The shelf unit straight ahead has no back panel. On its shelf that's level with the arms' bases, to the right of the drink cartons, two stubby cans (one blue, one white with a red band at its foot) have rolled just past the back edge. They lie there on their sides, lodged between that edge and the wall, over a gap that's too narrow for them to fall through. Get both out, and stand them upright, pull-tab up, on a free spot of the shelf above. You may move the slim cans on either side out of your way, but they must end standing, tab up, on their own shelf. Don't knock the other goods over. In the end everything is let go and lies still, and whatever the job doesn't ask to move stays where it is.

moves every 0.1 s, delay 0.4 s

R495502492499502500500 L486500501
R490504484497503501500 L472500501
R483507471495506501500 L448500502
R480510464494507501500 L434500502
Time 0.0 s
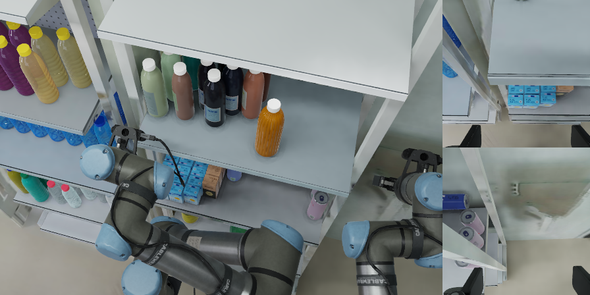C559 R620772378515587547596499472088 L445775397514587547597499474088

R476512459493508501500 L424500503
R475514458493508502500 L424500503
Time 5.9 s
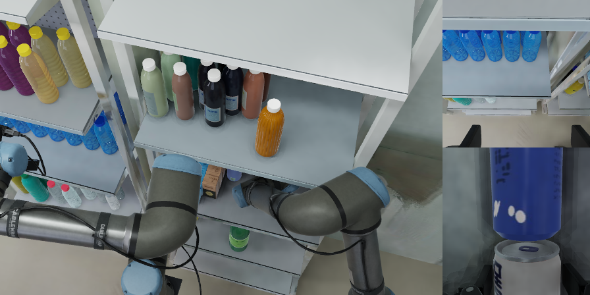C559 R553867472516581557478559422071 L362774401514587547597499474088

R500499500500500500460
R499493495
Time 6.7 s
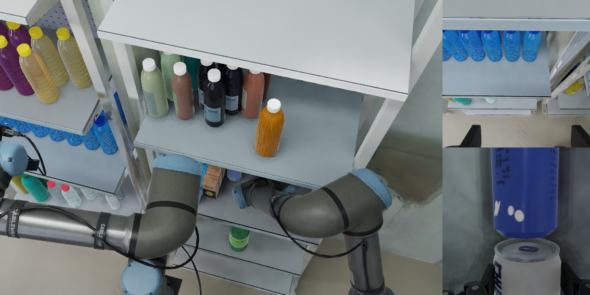C559 R552864469516581557478559422066 L362774401514587547597499474088

R505480423508489488490
R487481421506485489490
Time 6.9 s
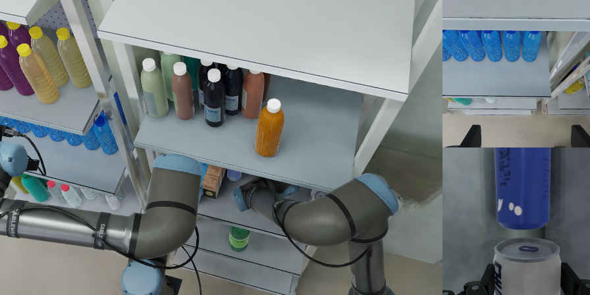C559 R551856463517580557479560422066 L362774401514587547597499474088

R479478423505483490490
R469475427504480492490
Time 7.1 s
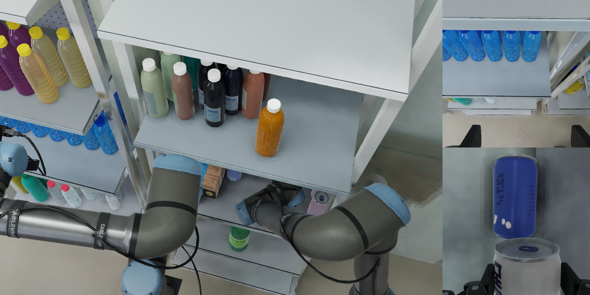C559 R556851449520576562487564425066 L362774401514587547597499474088

R465473429504479492490
R461470432503476493490
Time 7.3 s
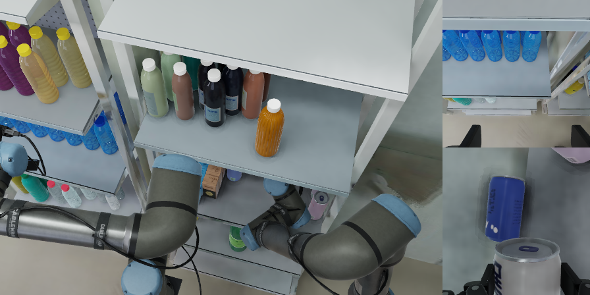C559 R554849435520572566499568427066 L362774401514587547597499474088

R458467434503474493490
R458463438503472494490
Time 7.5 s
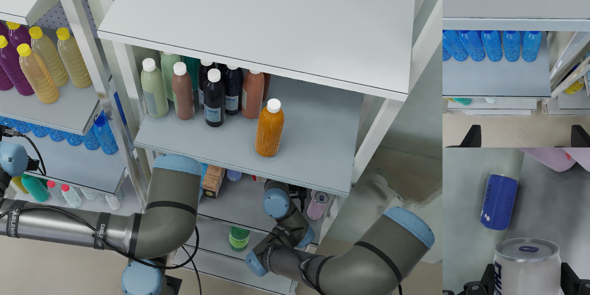C559 R549844421516569570512569429066 L362774401514587547597499474088

R457459440503471495490
R461451445502470495490
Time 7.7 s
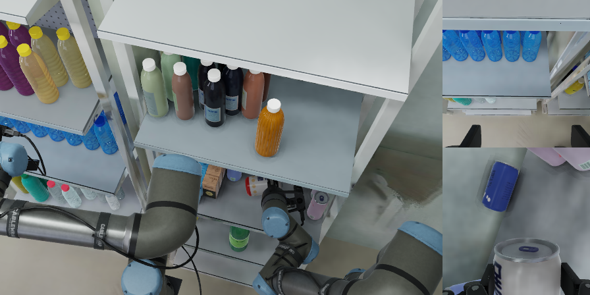C559 R542839408509567573525570433066 L362774401514587547597499474088

R463445448501469495490
R471434456500469495490
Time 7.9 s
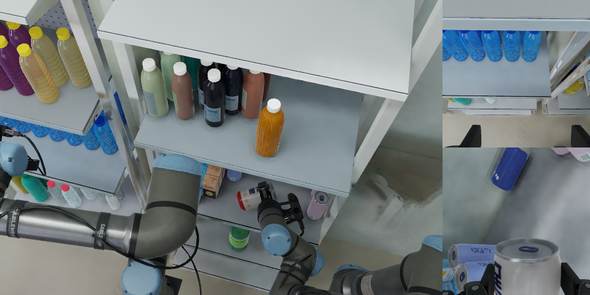C559 R534833396498566575539569440066 L362774401514587547597499474088

R476429460500470494490
R486423467500471493490
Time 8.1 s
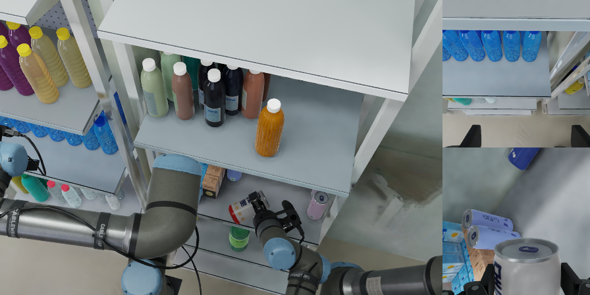C559 R526825386486565574552569449066 L362774401514587547597499474088

R491421471500472493490
R502419481501474493490
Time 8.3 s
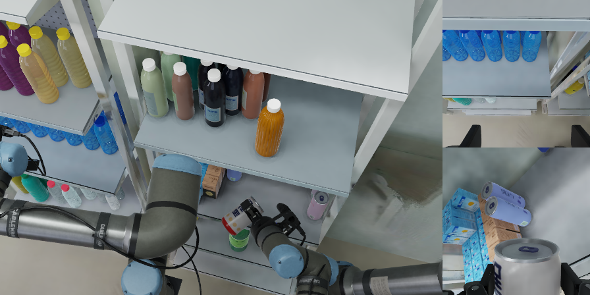C559 R520814377474566570564567461066 L362774401514587547597499474088

R508418487503476493490
R517423498506479493490
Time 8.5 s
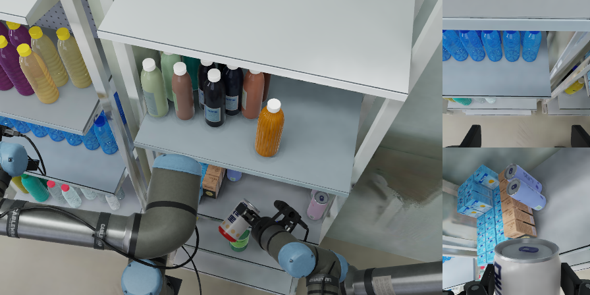C559 R517800371464568565573563474066 L362774401514587547597499474088

R522428505508482493490
R530438516510486493490
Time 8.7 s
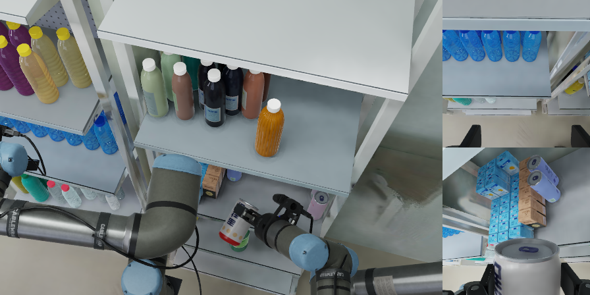C559 R517785366457569558579560487066 L362774401514587547597499474088

R533444521512489494490
R539451528516492494490
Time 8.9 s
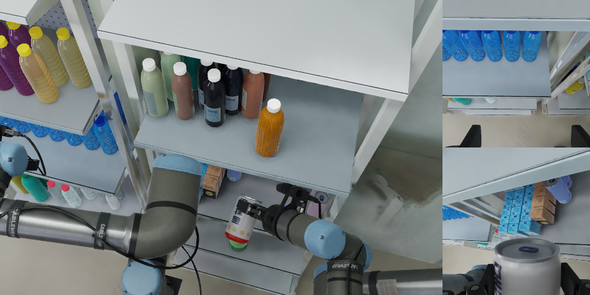C559 R519770365452570553583557501066 L362774401514587547597499474088

R542453530519494495490
R547457534524496494490
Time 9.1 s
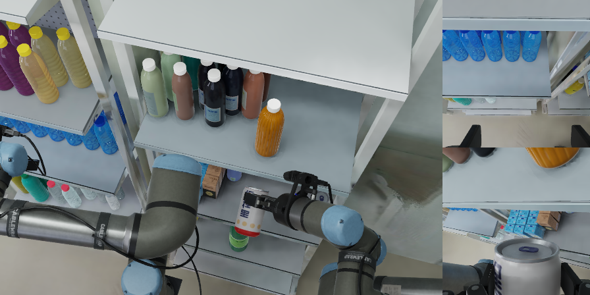C559 R524758367450569553584552512066 L362774401514587547597499474088

R550460537528498494490
R545470537531501494490
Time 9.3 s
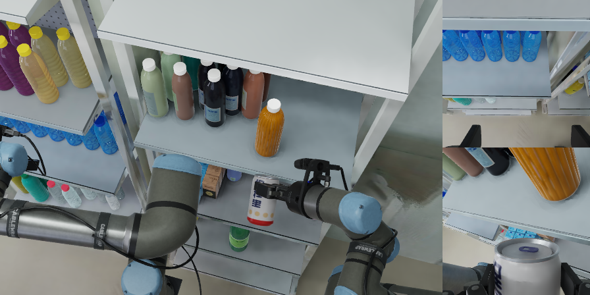C559 R531749372449566556585548521066 L362774401514587547597499474088

R539479537531503495490
R526489533528504495490
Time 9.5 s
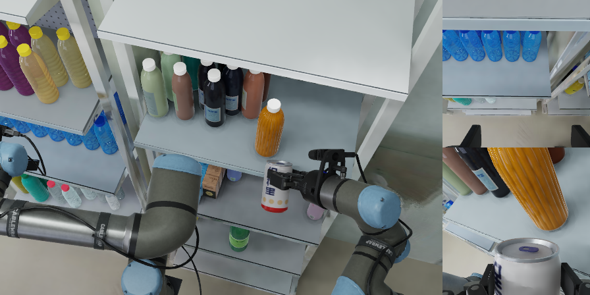C559 R540741378450559563586541530066 L362774401514587547597499474088

R521492531526504496490
R510499528523504496490
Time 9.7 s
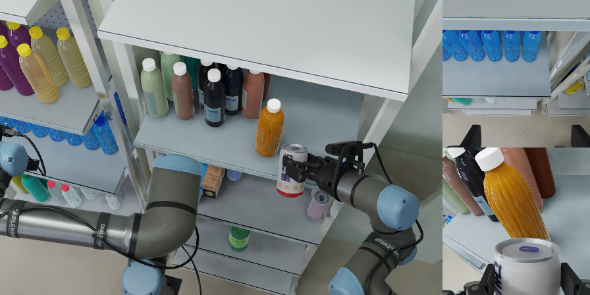C559 R549734385452548574587531537066 L362774401514587547597499474088

R507502528522505497490
R500506528520505498490
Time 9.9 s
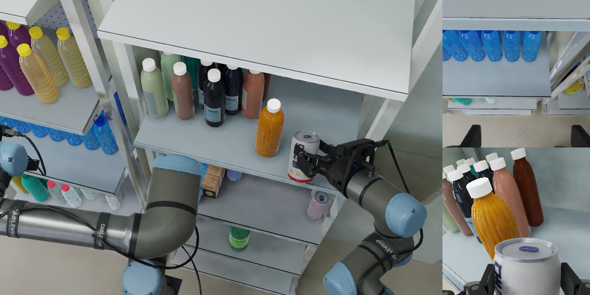C559 R555732391455534582589521540066 L362774401514587547597499474088

R498509528518504499490
R496515524513503499490
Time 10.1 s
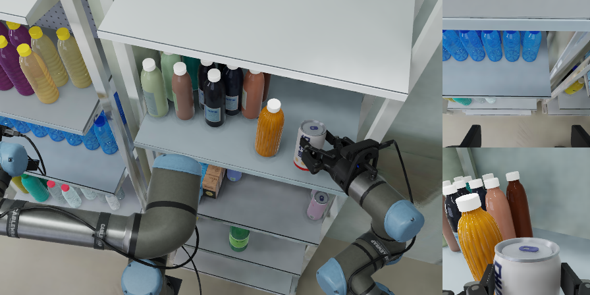C559 R557731396458522588591512541066 L362774401514587547597499474088

R498519518508502499490
R499521510503501499490
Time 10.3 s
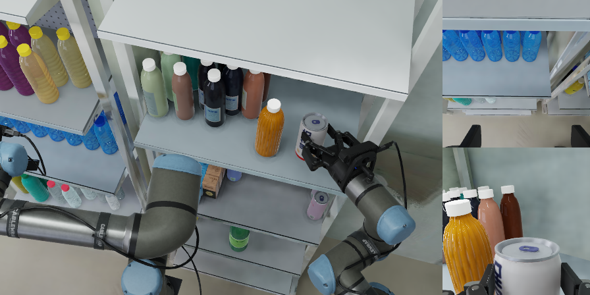C559 R558732401461511591592506539066 L362774401514587547597499474088

R501521506
R501516502
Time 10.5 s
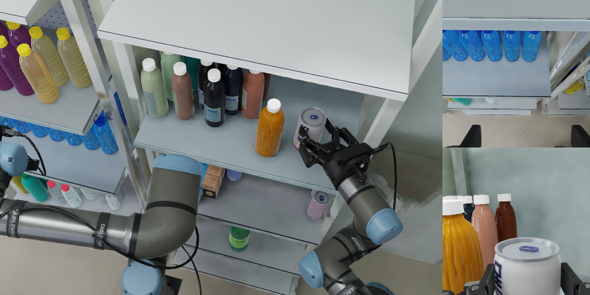C559 R557734406463502593593501537066 L362774401514587547597499474088

R501511501
R500505500
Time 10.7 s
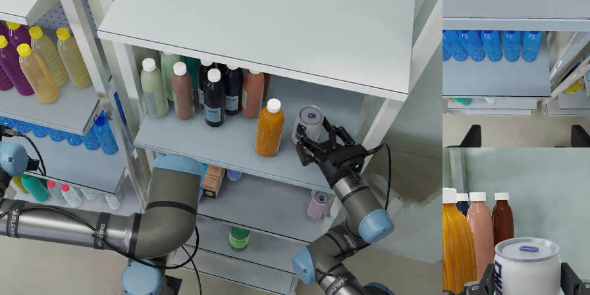C559 R557738408463500593593500537066 L362774401514587547597499474088

R500504500
R500502500
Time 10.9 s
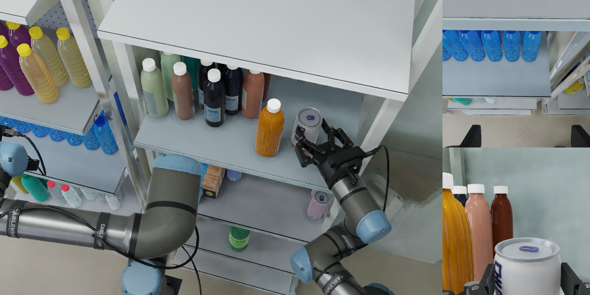C559 R557741408463500593593499537066 L362774401514587547597499474088

hold
hold
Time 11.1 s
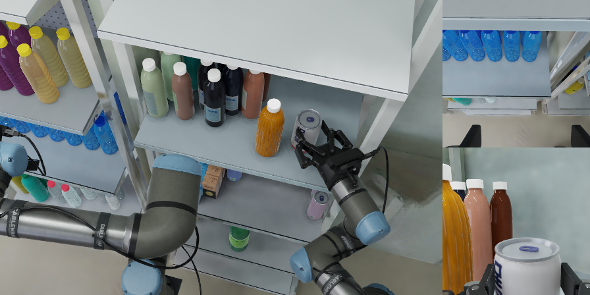C559 R557742408463500593593499537066 L362774401514587547597499474088

hold
R500501500500500500519
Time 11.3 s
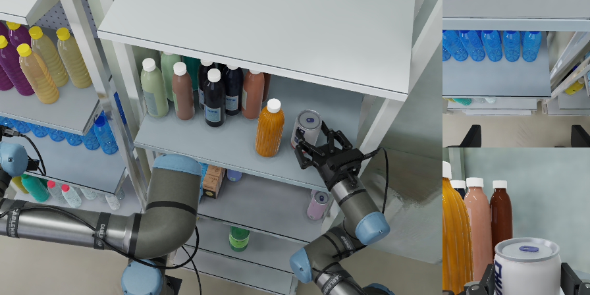C559 R557743408463500593593500537066 L362774401514587547597499474088

R500501500500500500519
R500501500500500500519
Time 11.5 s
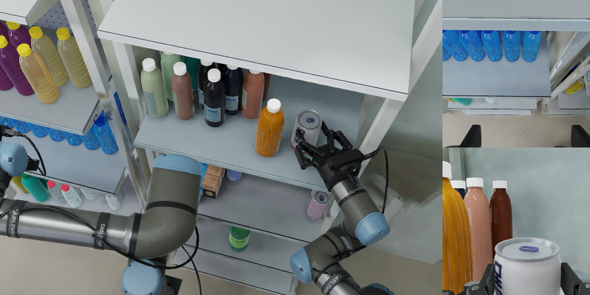C559 R557743408463500593593500537066 L362774401514587547597499474088

R500500499500500500514
R504500490
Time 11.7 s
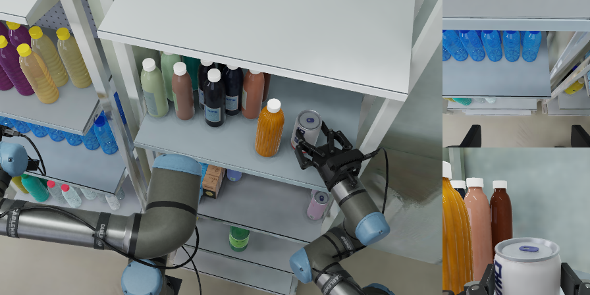C559 R557743408463500593593500537066 L362774401514587547597499474088

R509499480
R506501467498495498500
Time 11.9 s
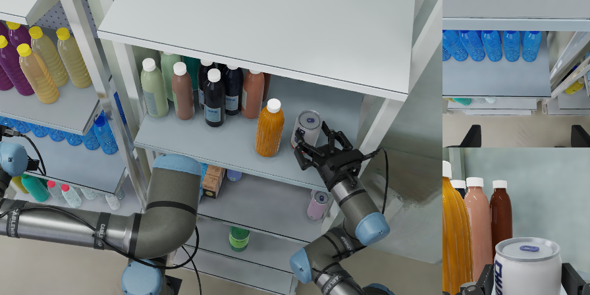C559 R557743408463500593593500537084 L362774401514587547597499474088

R501503460495490495500
R485508456492482490500
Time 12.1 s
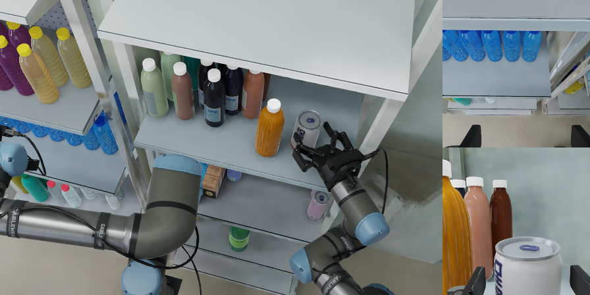C559 R557743408463500593593499537084 L362774401514587547597499474088

R474510456490478487500
R460513458489474485500
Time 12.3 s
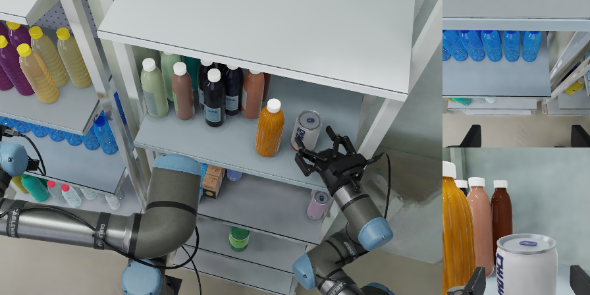C559 R559743402462501593593499538084 L362774401514587547597499474088

R456514459489474485500
R452520460490475483500
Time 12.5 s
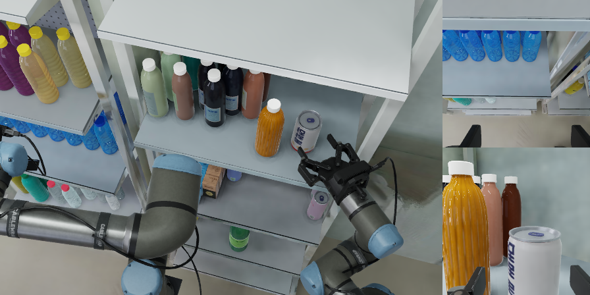C559 R557745394454508588588496547084 L362774401514587547597499474088

R450523459491475482500
R451533457493476480500
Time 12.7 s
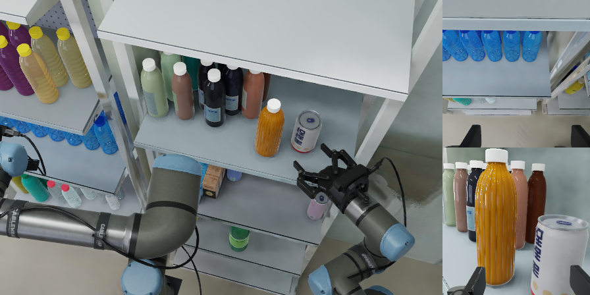C559 R550747387441519579579492561084 L362774401514587547597499474088

R453539456494478480500
R461553462496482479500
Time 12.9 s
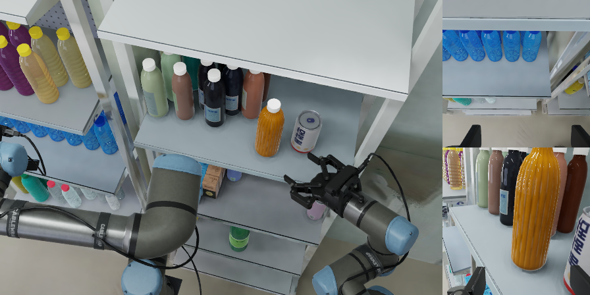C559 R542751380432531566567490573084 L362774401514587547597499474088

R468561469498486478500
R481572485501492478500
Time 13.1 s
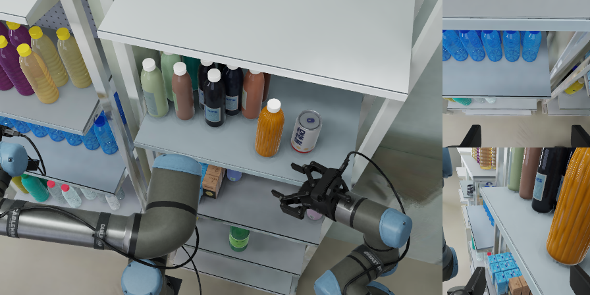C559 R532757372427543553553486584084 L362774401514587547597499474088

R489575495504496479500
R500576512506501480500
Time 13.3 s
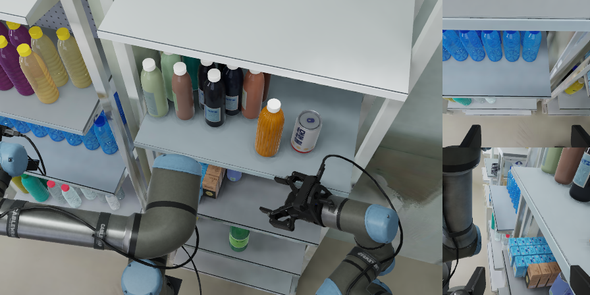C559 R524766364427554542540483590084 L362774401514587547597499474088

R505574520507502480500
R513570532508505481500
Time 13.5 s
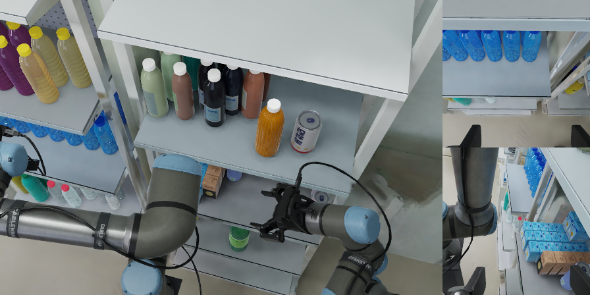C559 R520779360433565538531478593084 L362774401514587547597499474088

R516568538508506481500
R522562545508508481500
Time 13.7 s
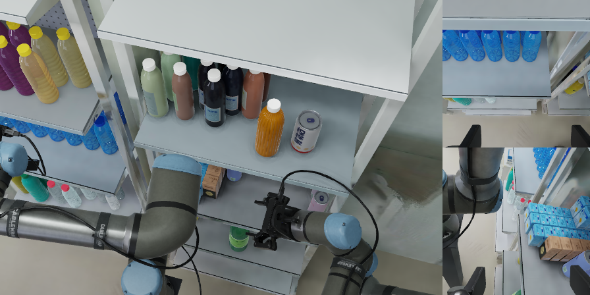C559 R519793361442571540527471592084 L362774401514587547597499474088

R524559547508509481500
R529553551507510481486
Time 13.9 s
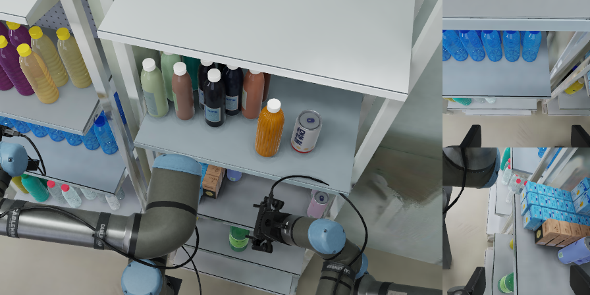C559 R521806367453576545525463589084 L362774401514587547597499474088

R531550553507510482486
R535544557506510482486
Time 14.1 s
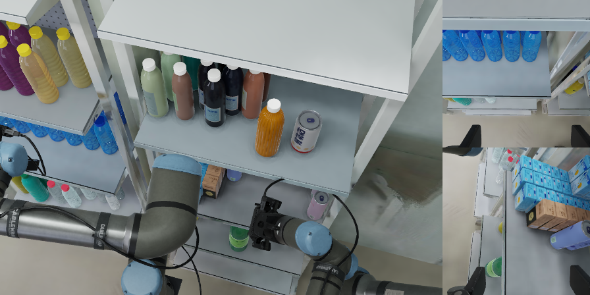C559 R525818374464578551524455586084 L362774401514587547597499474088

R536542558506510483500
R537535561504510484500
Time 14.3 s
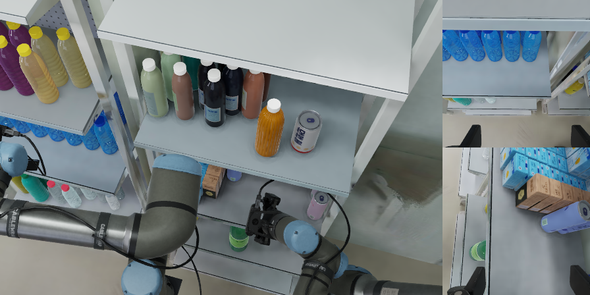C559 R530828383477579557524448582084 L362774401514587547597499474088

R537531563503510486500
R538524565501509488500
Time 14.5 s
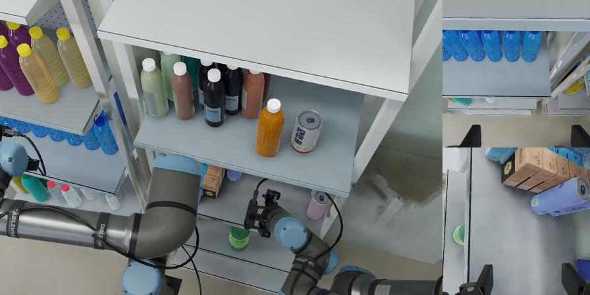C559 R536837394490579561522442579070 L362774401514587547597499474088

R539521566500509489500
R540514567498508491500
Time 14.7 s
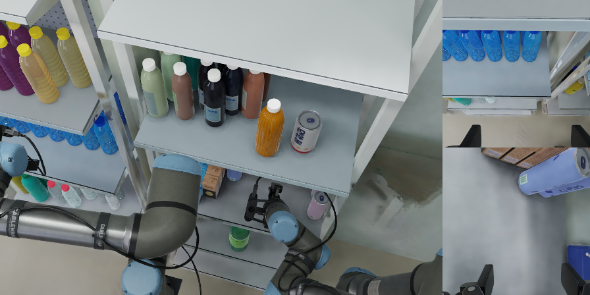C559 R543844404502577563521438575070 L362774401514587547597499474088

R540510567497507492500
R540506568496505495500
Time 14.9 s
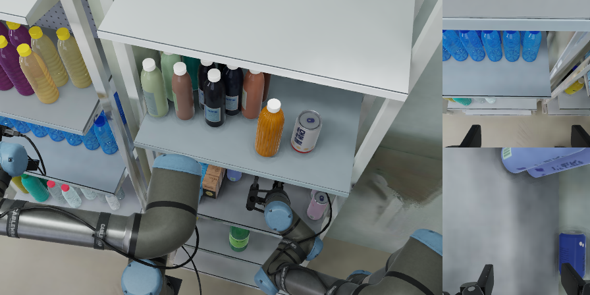C559 R550849416512576564520435573070 L362774401514587547597499474088

R539506568495505496500
R533509557495504498500
